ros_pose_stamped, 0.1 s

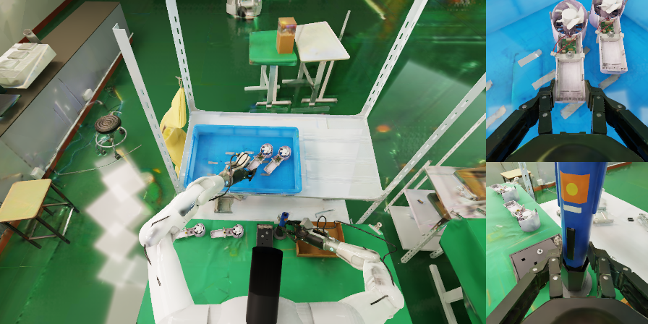R 495 -170 111, 56 74 -37, 80 -60 0, 34. L 706 -11 322, 67 -50 -54, -64 -76 -8, 40. Camera -78 49 1335, 63 -1 -78, -1 -100 1
right_pose: {position: {x: 0.4952, y: -0.1700, z: 0.1113}, orientation: {x: -0.740, y: -0.369, z: -0.503, w: 0.250}}
right_gripper: {position: 0.0344}
left_pose: {position: {x: 0.7057, y: -0.0108, z: 0.3216}, orientation: {x: 0.817, y: -0.318, z: 0.463, w: 0.128}}
left_gripper: {position: 0.0404}

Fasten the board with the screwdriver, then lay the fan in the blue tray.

right_pose: {position: {x: 0.4947, y: -0.1693, z: 0.1094}, orientation: {x: -0.740, y: -0.371, z: -0.502, w: 0.250}}
right_gripper: {position: 0.0000}
left_pose: {position: {x: 0.7056, y: -0.0131, z: 0.3142}, orientation: {x: 0.817, y: -0.320, z: 0.463, w: 0.128}}
left_gripper: {position: 0.0000}
